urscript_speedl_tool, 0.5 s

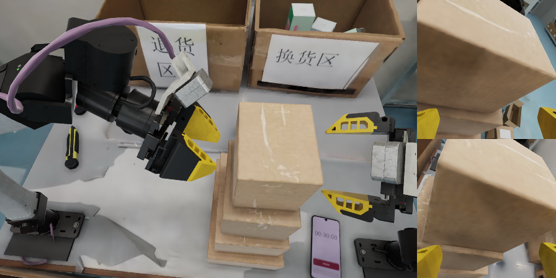R 168 330 154, -87 38 30, 8 -50 86, 81. L -8 323 175, 87 37 -31, -9 -51 -85, 81. Camera 739, -3 86 51, 100 3 0

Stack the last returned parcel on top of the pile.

speedl(in_tool([-0.075, -0.033, -0.048, 0.19, -0.25, -0.07]), a=5) # right
rq_move(1) # right
speedl(in_tool([-0.067, -0.009, -0.071, 0.06, -0.17, -0.08]), a=5) # left
rq_move(0) # left
